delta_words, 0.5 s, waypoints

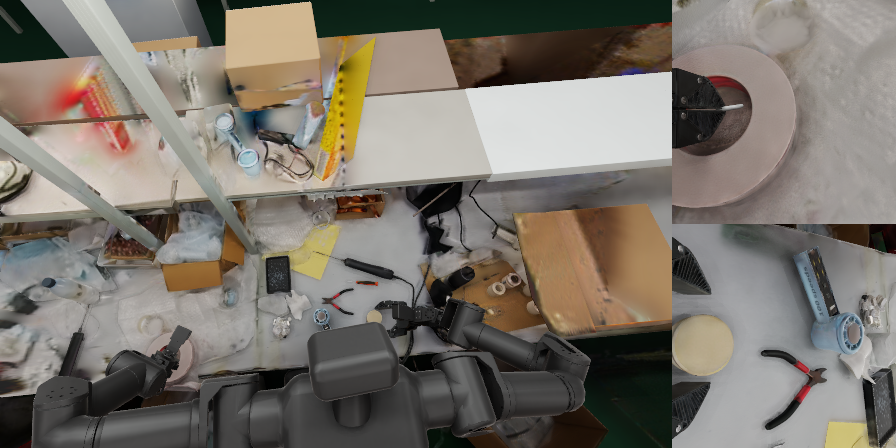R 123 1261 202, -70 71 6, 8 0 100, 77. L -599 1244 73, -36 90 22, 83 42 -35, 3. Camera 1289, -2 91 42, 100 2 0

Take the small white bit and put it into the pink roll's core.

R left 5 down 6 away 1 tipaway 0 close 3 L down 5 tipaway 0 close 3
